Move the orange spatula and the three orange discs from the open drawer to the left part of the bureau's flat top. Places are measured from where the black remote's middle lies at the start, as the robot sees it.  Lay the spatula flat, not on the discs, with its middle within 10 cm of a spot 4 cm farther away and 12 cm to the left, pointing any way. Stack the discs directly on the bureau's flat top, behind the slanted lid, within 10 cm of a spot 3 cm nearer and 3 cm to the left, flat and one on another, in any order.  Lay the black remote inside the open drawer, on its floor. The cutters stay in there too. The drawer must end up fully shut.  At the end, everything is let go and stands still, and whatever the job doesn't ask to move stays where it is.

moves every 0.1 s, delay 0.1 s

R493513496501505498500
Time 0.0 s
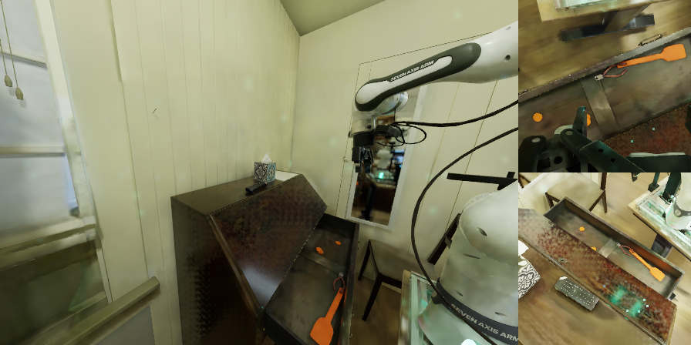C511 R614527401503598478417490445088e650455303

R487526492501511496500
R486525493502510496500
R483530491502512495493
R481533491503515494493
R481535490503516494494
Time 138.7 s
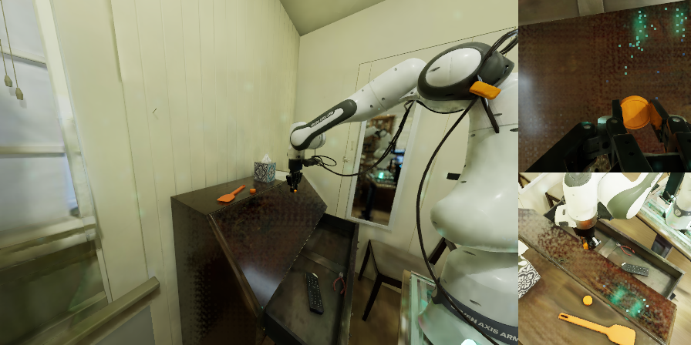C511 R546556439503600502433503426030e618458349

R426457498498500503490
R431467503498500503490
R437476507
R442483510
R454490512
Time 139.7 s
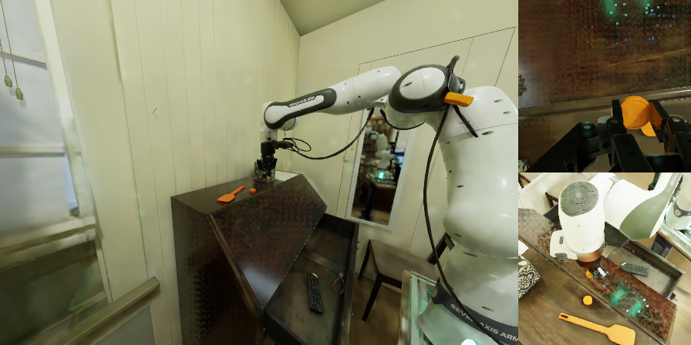C511 R510540433502600500433501426030e605468360

R459520515499500501490
R462525515
R466525514
R474524513
R482521513
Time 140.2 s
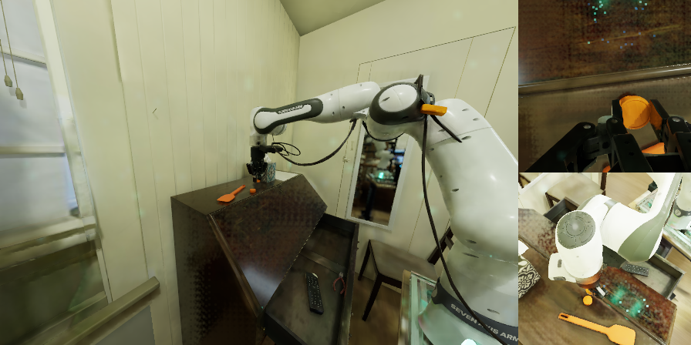C511 R499548433502600499434500425030e598475366

R487518513
R489515514
R489514514502501502490
R488513513502501503490
R488514512502501503490
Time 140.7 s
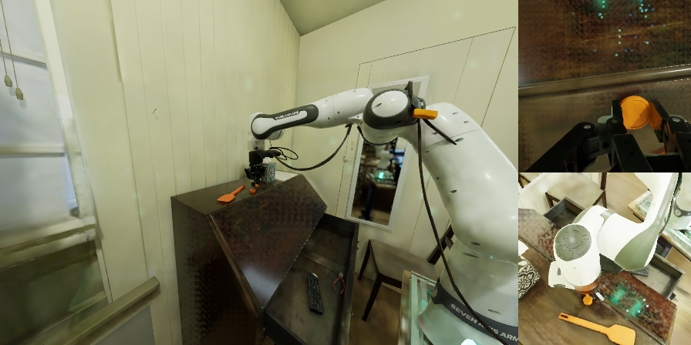C511 R499553433503600497434500425030e596478368

R489515512502501502490
R490514511503501502490
R490512511503501502490
R490509510503501502490
R491507510503501502490
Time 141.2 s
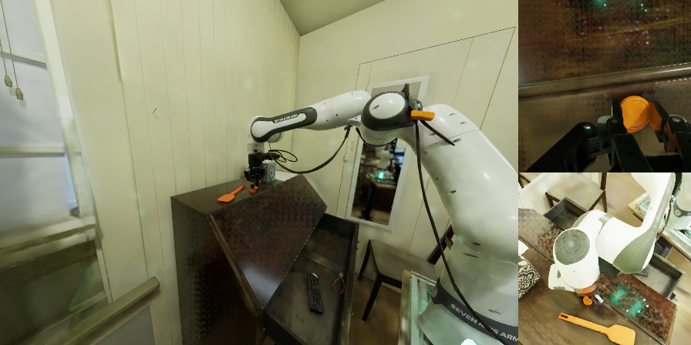C511 R498555434503600497433499425030e596478368

R491506511503500502490
R492506511503500502490
R492506511503500502490
R493505508
R495504506
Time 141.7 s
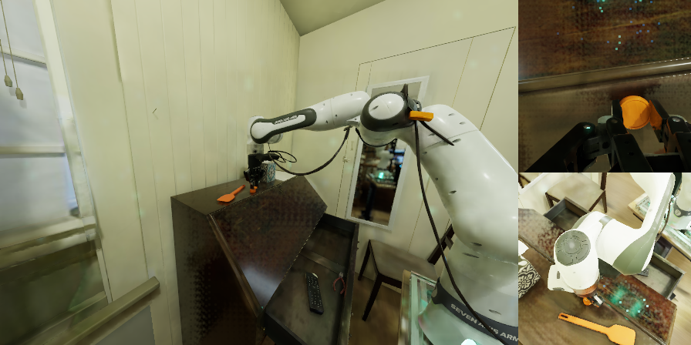C511 R497556435502600499433500426030e595479368

R496501503
R498499502
R498498501
R499498501
hold
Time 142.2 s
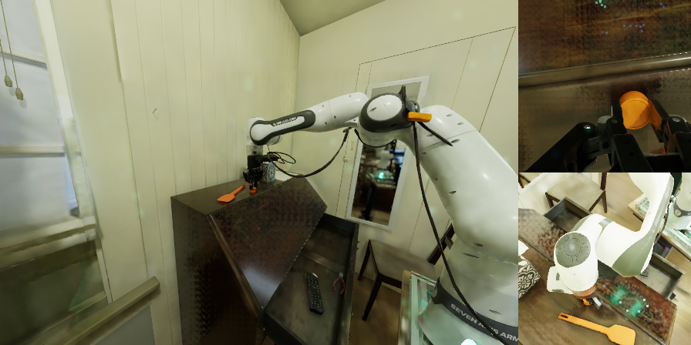C511 R496557436501600500433500425030e595480369

hold
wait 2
R500502499
R499505498
R499504498
R500503499
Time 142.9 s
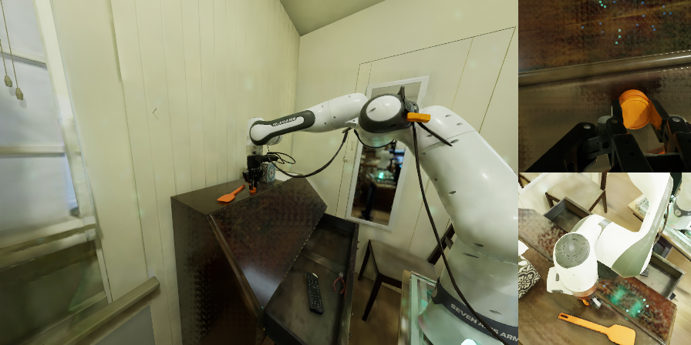C511 R495558436501600499433500425030e595480369

R500501500500500500516
R501500500500500500516
R501500500500500500516
R500500500500500500510
hold
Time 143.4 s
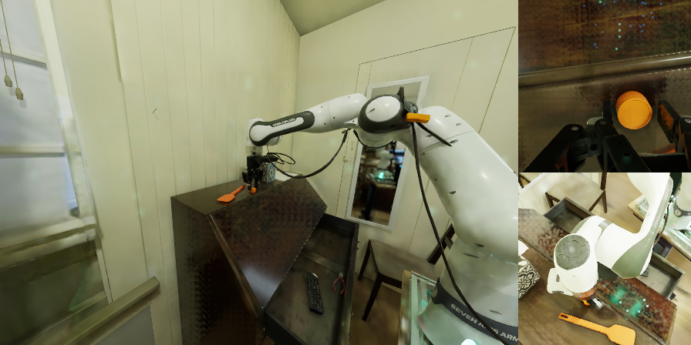C511 R495558436501600499433500425046e594480369

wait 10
R501484500
R502468500
R517453499
R532444497
R546457494498499500494
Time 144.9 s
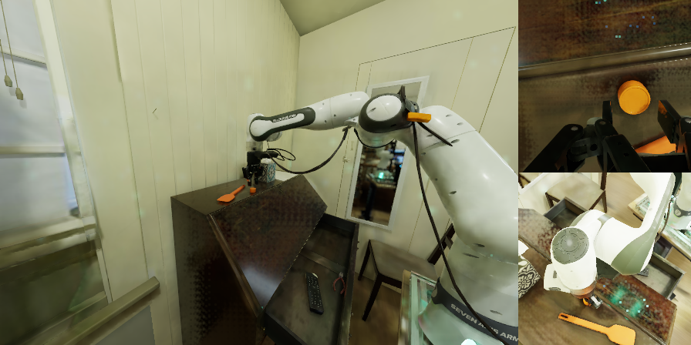C511 R497549438501600501432502426046e596478367

R554472491497498501494
R560489488496497501495
R549499486497497500500
R547507485498497501500
R546512482498497501500
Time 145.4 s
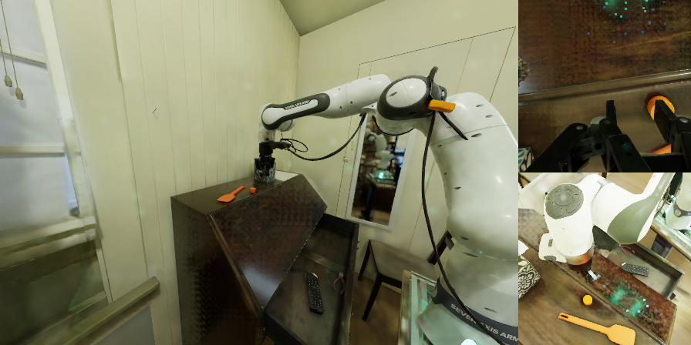C511 R513541439500600500432500426040e605469362

R551515481498497502500
R543512483498497502500
R545514483499497501494
R546518483499497501494
R549522482499498502494
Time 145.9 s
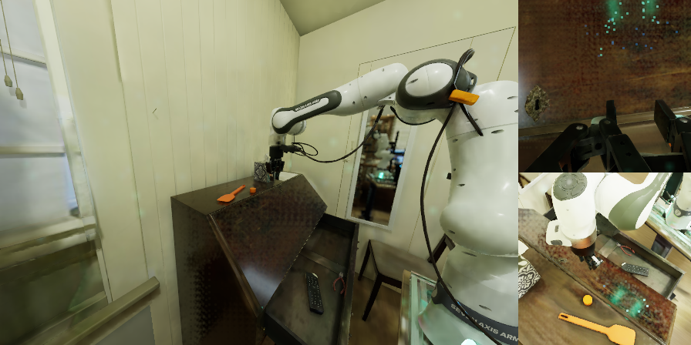C511 R526546437500600498434499425035e612462355

R541518484
R542519484
R543520483
R547523482500498502500
R539518484500498502500
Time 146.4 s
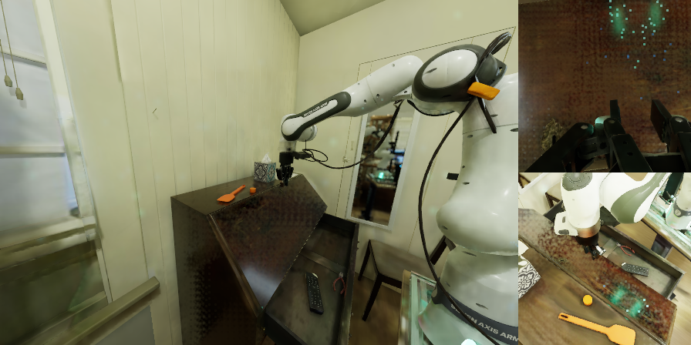C511 R539554435499600498435498424034e616458348

R541519484500498502494
R542520484500498502494
R546523484499498502495
R538519485
R539519485
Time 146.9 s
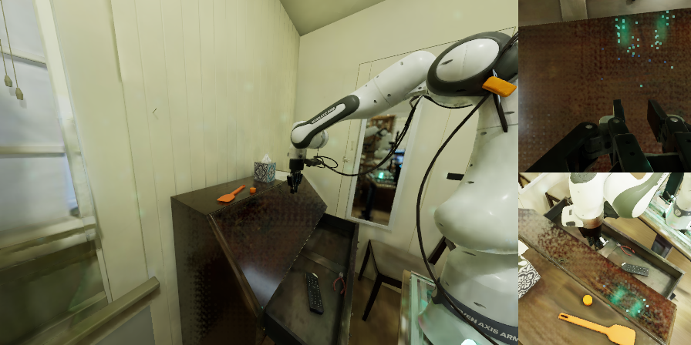C511 R552561433499600497436497424027e619456342

R540520485500498503500
R545523484500498503500
R538518486500499503500
R539519485500499503494
R539520485500499503494
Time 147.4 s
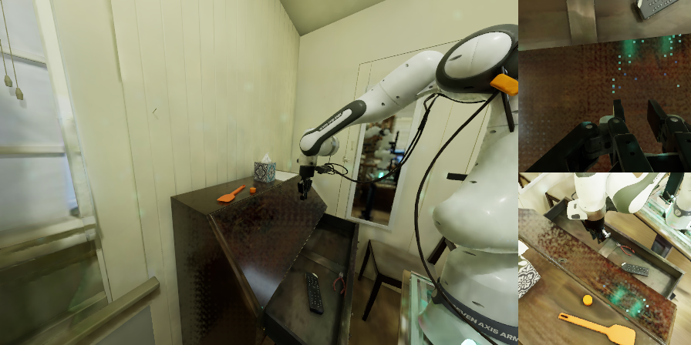C511 R565569431498600496437495423026e621454338

R544523484500499502495
R536518486
R537519486
R538520486501499503500
R543523485501498503500
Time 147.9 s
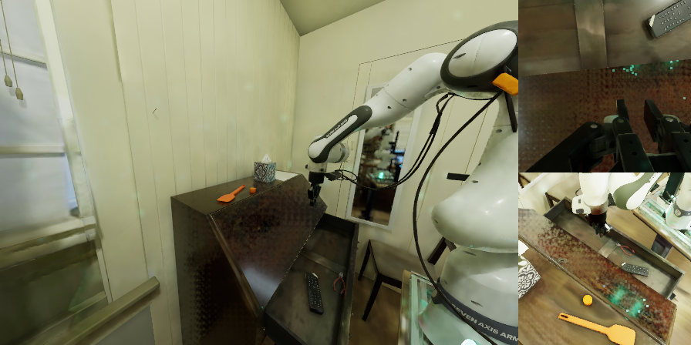C511 R577576429497600495437495422021e623454336

R537518486500499503500
R538518486500499502494
R538519486500499502494
R542522485501499503495
R535518486
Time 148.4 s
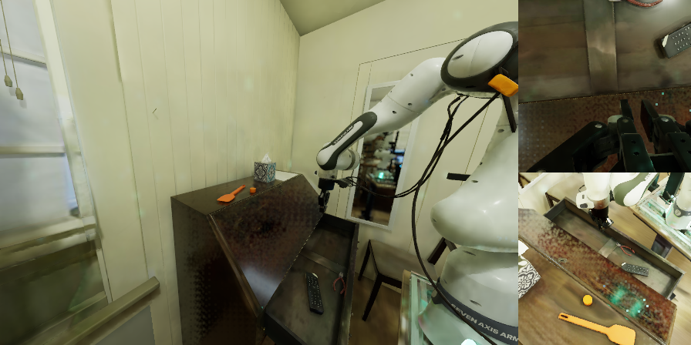C511 R590584427496600495438493422015e625453336

R536519486
R538519486500499502500
R542522485
R534518487
R535520488500499503494
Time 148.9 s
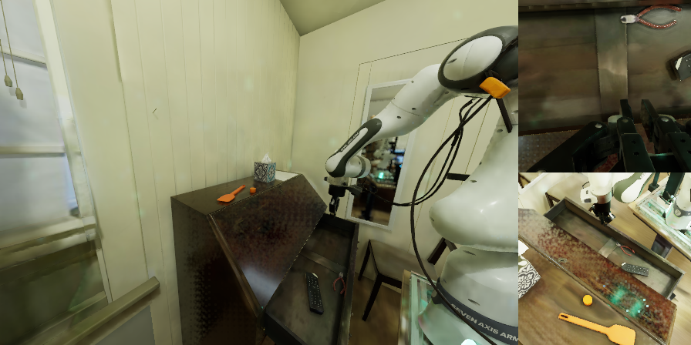C511 R604591425496600494439493421015e627454337

R536522488500499503494
R540526488500499503495
R532523489
R533524489
R534525489
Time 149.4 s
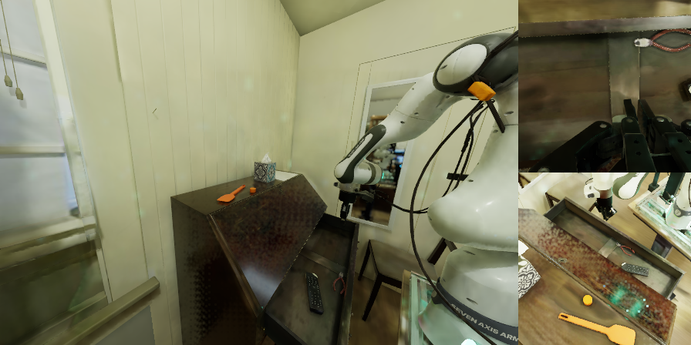C511 R616598423495600494440492421009e629454339

R539527488500499503500
R532522489
R533524489500499503494
R533527489500499502494
R536530488500499502495
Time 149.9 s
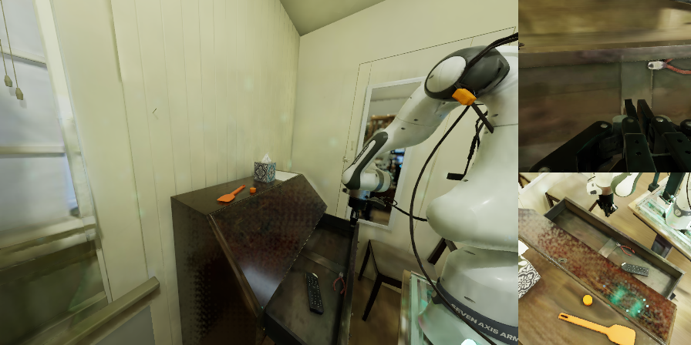C511 R628606421494600494441491420002e632456345

R529526488
R527530488
R525534489500499503500
R527540488500499503490
R522533489
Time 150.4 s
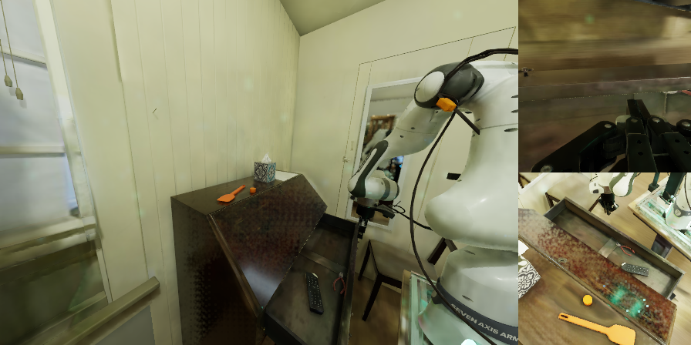C511 R638616419493600493442490419003e635459353

R518537490
R513539493
R510540494
R509537494
R506533495
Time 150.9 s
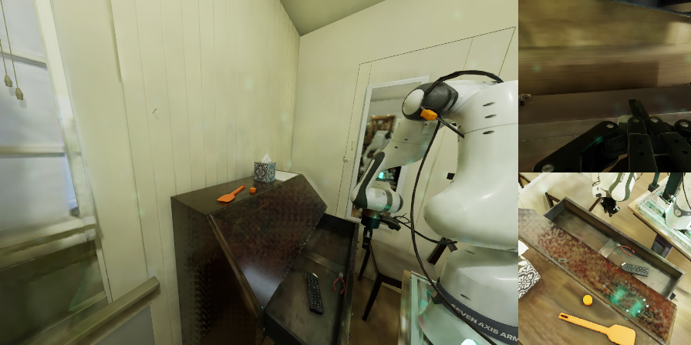C511 R644629416493599493442490419000e639465364

R504528497
R501523498
R500518498
R499515497
R499511497
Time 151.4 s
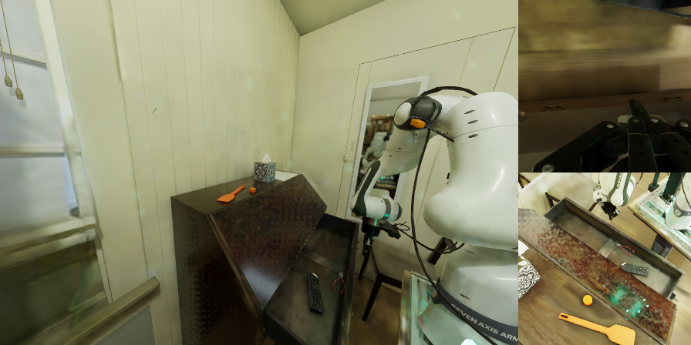C511 R645637416493599492442489419000e641471371

R499510497
R499510497
R498511496
R498509496
R499507496
